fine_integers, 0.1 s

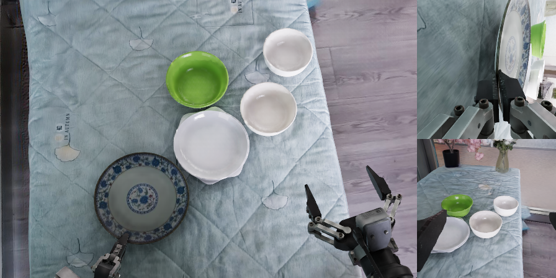R 423 -197 263, 95 17 -25, 18 -98 2, 100. L 411 159 40, 81 -39 -44, 40 -19 90, 3. Camera 153 34 1208, 35 -4 -94, -12 -99 0
42291,-19746,26262,-23990,-2409,-18577,10040,41114,15877,4031,17817,11217,6948,267

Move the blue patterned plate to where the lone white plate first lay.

42291,-19746,26262,-23990,-2409,-18577,10040,38397,15191,3368,17872,10972,6721,0
